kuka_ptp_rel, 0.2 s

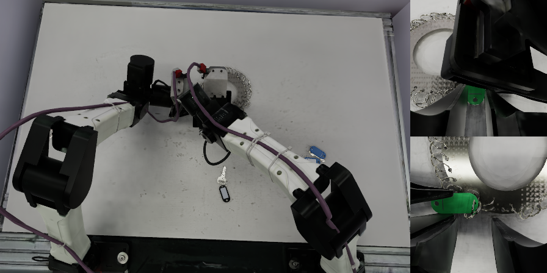R joints 44 128 95 -33 23 38, 391 3 26, 56 -1 -83, 0 -100 1, 40. L joints -16 129 73 15 68 36, 417 36 38, 2 -97 -26, -100 -3 3, 21. Camera 158 17 767, 22 0 -97, 4 -100 1

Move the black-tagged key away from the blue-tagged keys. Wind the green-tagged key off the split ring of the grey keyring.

R: PTP_REL {A1 0.18, A2 0.11, A3 0.20, A4 -0.15, A5 -0.09, A6 -0.05}
R: GRIP(41.2)
L: GRIP(0.0)
